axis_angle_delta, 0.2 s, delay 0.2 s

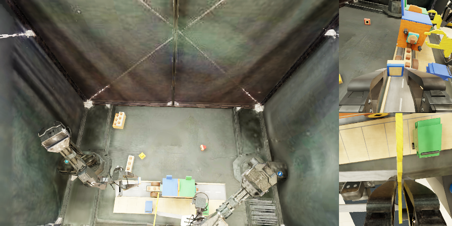R -261 -123 110, 18 -1 -98, -11 -99 -1, 5. L -89 189 115, 9 -91 -40, -98 -15 14, 30. Camera -224 7 1240, 44 1 -90, 3 -100 0

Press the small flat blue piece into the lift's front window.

right position: 0.1 0.0 -0.9; rotation: 0.07 -0.74 0.67 0.4; gripper: 0.0
left position: -2.7 -0.6 0.6; rotation: -0.54 -0.62 -0.56 9.6; gripper: 0.0
